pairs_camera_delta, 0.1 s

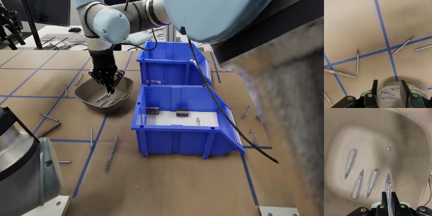R -196 -68 706, 2 75 67, 98 12 -16, 9. L -504 -222 641, 24 73 64, 31 -68 67, 34. Camera 508, -2 -74 -67

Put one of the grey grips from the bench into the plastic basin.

R: position x=-35 y=+37 z=+32 rotation rx=+0.3 ry=+11.5 rz=+10.3 grip=-9 | L: rotation rx=+0.0 ry=+0.0 rz=+0.0 grip=-1
